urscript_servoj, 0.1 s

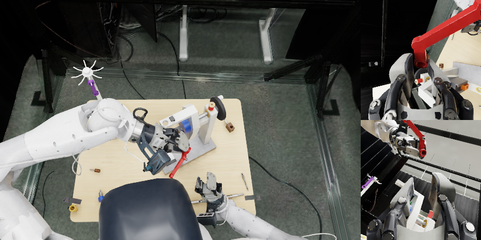R joints -92 -33 37 -112 -70 57 -78, 252 -141 341, 26 39 88, -2 -91 41, 25. L joints -19 -48 3 -108 67 -36 27, 313 -78 475, -17 -87 -46, -31 49 -82, 22. Camera 17 -44 1255, 44 -3 -90, -1 -100 2
servoj([-1.6050, -0.5833, 0.6421, -1.9473, -1.2303, 0.9979, -1.3587]) # right
rq_move(204) # right
servoj([-0.3291, -0.8454, 0.0488, -1.8818, 1.1733, -0.6255, 0.4746]) # left
rq_move(210) # left

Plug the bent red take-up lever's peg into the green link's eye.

servoj([-1.6830, -0.6817, 0.7810, -1.9588, -1.4195, 1.0020, -1.2917]) # right
rq_move(206) # right
servoj([-0.2102, -0.8087, 0.0364, -1.9181, 1.0154, -0.4727, 0.4325]) # left
rq_move(255) # left
